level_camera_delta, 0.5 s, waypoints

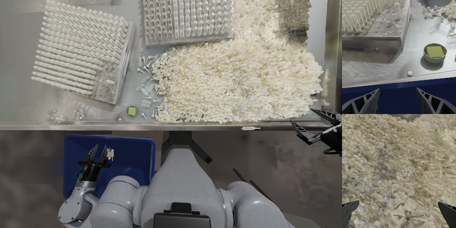R 499 518 -34, -37 65 66, 83 -8 55, 82. L -402 576 -201, 3 57 82, 99 9 -9, 40. Camera 713, -7 100 -5, 100 7 0

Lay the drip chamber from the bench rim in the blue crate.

R472533467472462448500 L500500500500500500499
